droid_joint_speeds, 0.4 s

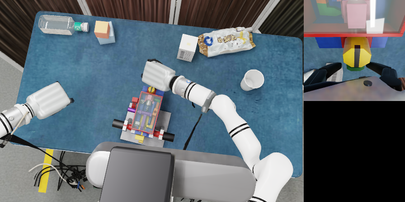R joints 56 -103 64 -55 -47 -31 -113, 506 2 125, 32 -5 -95, 13 99 0, 44, tips -10 68 130, -9 132 136, -15 88 81, -33 87 76, -52 92 73. L joints 8 -81 -98 -103 -115 53 250, 333 295 201, 2 0 -100, 70 -72 2, 0, tips -8 90 130, -5 112 139, 6 89 89, 23 90 84, 42 97 82. Camera 197 -20 1105, 21 3 -98, 13 -99 0

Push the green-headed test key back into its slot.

[0.02, -0.02, 0.02, 0.07, 0.01, -0.03, -0.02, 0.98, 0.000, 0.011, -0.002, 0.000, -0.012, -0.003, 0.000, 0.000, 0.000, 0.000, 0.000, 0.000, 0.000, 0.000, 0.000, -0.02, 0.03, 0.00, 0.05, 0.01, -0.01, -0.06, 1.00, 0.000, 0.000, 0.000, 0.000, 0.000, 0.000, 0.000, 0.000, 0.000, 0.000, 0.000, 0.000, 0.000, 0.000, 0.000]
